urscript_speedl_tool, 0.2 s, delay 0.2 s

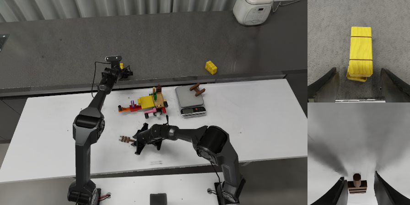R -114 914 343, -59 80 12, -21 -1 -98, 32. L -203 797 696, -3 72 69, 100 1 2, 49. Camera 933, -1 85 53, 100 2 0

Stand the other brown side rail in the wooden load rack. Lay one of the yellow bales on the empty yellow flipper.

speedl(in_tool([0.000, 0.000, 0.005, 0.00, 0.00, 0.00]), a=5) # right
rq_move(173) # right
speedl(in_tool([-0.001, -0.002, 0.001, 0.00, 0.00, 0.00]), a=5) # left
rq_move(127) # left
